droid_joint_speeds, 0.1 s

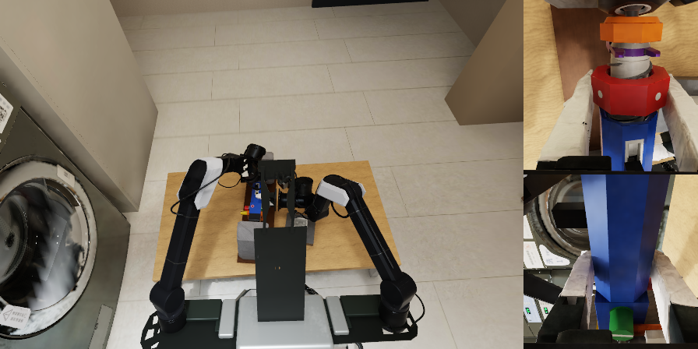R joints 32 135 -64 -73 53 62, 366 63 441, 12 99 -1, 1 -1 -100, 42. L joints -35 120 -105 26 13 -20, 455 63 446, 36 -24 -90, -12 -97 21, 51. Camera -189 39 1439, 56 1 -83, -3 -100 -3

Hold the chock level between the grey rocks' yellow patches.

[0.00, 0.00, 0.00, 0.00, 0.00, 0.00, 1.00, 0.47, -0.26, 0.83, -0.96, -1.41, -0.13, 0.90]
